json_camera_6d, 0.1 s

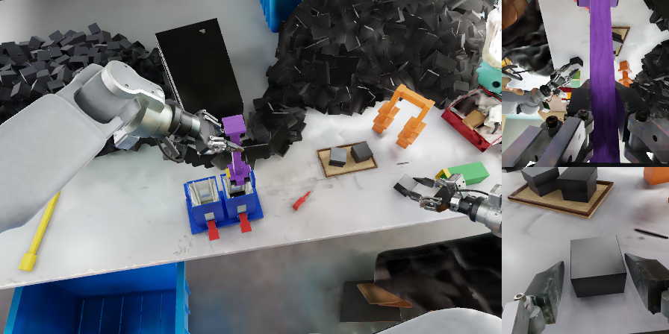R 472 55 1011, -60 -29 75, 72 -60 35, 56. L -25 -46 736, 67 22 71, -24 -84 49, 18. Camera 941, 0 -49 -87
{"right": {"position": [0.472, 0.055, 1.011], "rotation": [-0.346, -0.747, -0.567, 0.721, -0.599, 0.349], "gripper": 0.056}, "left": {"position": [-0.025, -0.046, 0.736], "rotation": [-0.699, 0.496, 0.516, -0.238, -0.841, 0.485], "gripper": 0.018}}

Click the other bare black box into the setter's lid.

{"right": {"position": [0.473, 0.054, 1.013], "rotation": [-0.348, -0.747, -0.567, 0.722, -0.599, 0.346], "gripper": 0.031}, "left": {"position": [-0.025, -0.045, 0.736], "rotation": [-0.699, 0.496, 0.516, -0.238, -0.841, 0.486], "gripper": 0.003}}
